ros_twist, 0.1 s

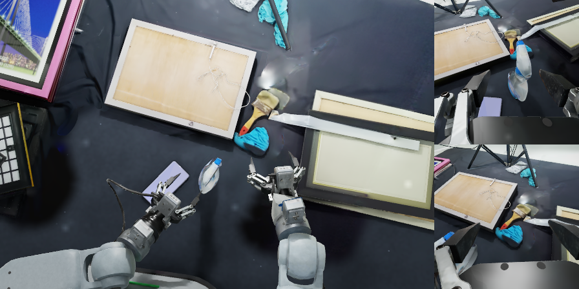R 414 -325 239, 78 23 -59, 27 -96 -2, 101. L 311 -121 212, 70 -44 -57, -53 -85 0, 74. Camera 290 -197 1246, 13 2 -99, 13 -99 0

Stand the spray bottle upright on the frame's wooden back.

right_twist: {linear: {x: 0.000, y: 0.000, z: 0.000}, angular: {x: 0.00, y: 0.00, z: 0.00}}
right_gripper: {position: 0.101}
left_twist: {linear: {x: -0.003, y: -0.019, z: 0.000}, angular: {x: 0.00, y: 0.00, z: 0.00}}
left_gripper: {position: 0.074}
